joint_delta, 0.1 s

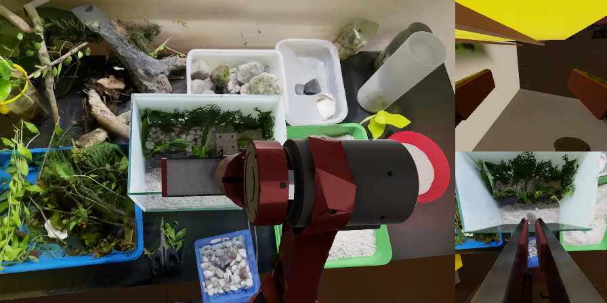R joints 158 -124 -74 -73 -39 119 -1, 542 -104 293, 27 0 -96, -3 -100 -1, 8. L joints -143 -42 112 -145 -88 129 14, 342 497 392, 29 0 -96, -96 -1 -29, 92. Camera 418 -54 780, 31 -12 -94, -8 -99 10

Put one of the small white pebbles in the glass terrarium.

R496503501509504489503495
